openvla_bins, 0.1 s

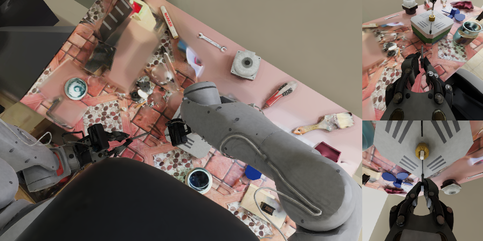R 99 -1 986, 20 11 97, -26 -95 16, 7. L -154 57 1013, 87 -29 39, 37 92 -14, 7. Camera 1078, 0 -15 -99

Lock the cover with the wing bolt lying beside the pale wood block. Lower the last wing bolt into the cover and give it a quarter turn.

128 128 131 128 128 128 0 128 128 128 128 128 128 0
